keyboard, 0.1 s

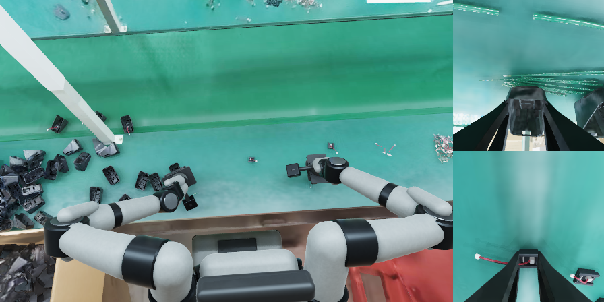R 301 1106 307, 1 100 0, -8 1 100, 19. L -193 1098 307, -22 86 46, -90 1 -43, 34. Camera 1120, -1 94 34, 100 1 0

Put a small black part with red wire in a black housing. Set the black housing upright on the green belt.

R> r7 x7 L> r6 x6
